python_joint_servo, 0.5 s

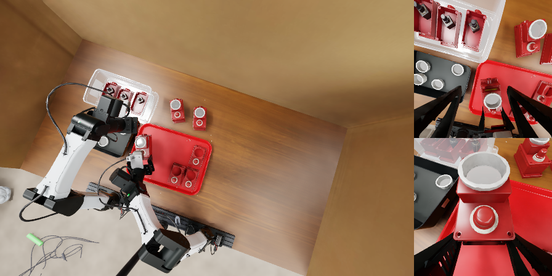R joints 68 115 74 -14 31 36, 255 167 75, 64 27 -72, 38 -93 -2, 67. L joints -2 104 101 -74 -4 -18, 385 241 196, 21 4 -98, 28 -96 2, 78. Camera 365 -132 944, 10 4 -99, 34 -94 0
right.servo_j([1.182, 2.009, 1.297, -0.246, 0.533, 0.622])
right.gripper.move(0.067)
left.servo_j([-0.029, 1.816, 1.754, -1.294, -0.064, -0.321])
left.gripper.move(0.078)

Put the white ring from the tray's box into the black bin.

right.servo_j([1.183, 2.052, 1.238, -0.146, 0.569, 0.621])
right.gripper.move(0.026)
left.servo_j([-0.151, 1.769, 1.625, -1.311, -0.045, -0.523])
